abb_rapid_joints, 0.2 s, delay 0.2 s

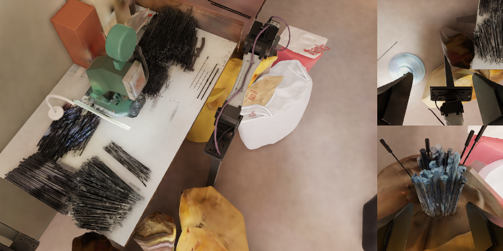R joints -88 155 90 27 -6 3, 41 -900 -123, 13 -79 -60, -99 -8 -11, 77. L joints 12 85 110 -87 6 11, 272 356 321, 47 0 -88, 0 -100 0, 87. Camera -101 194 1121, 19 -39 -90, -89 -45 0
T_ROB_R: MoveAbsJ [-88.0,154.6,90.4,27.1,-5.7,3.3], vmax, fine, tool0;
T_ROB_R: g_MoveTo 77.1;
T_ROB_L: MoveAbsJ [12.0,85.0,110.1,-87.3,5.7,10.7], vmax, fine, tool0;
T_ROB_L: g_MoveTo 86.9;

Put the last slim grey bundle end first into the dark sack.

T_ROB_R: MoveAbsJ [-90.7,129.7,77.7,14.3,-8.5,2.3], vmax, fine, tool0;
T_ROB_R: g_MoveTo 78.3;
T_ROB_L: g_MoveTo 87.0;
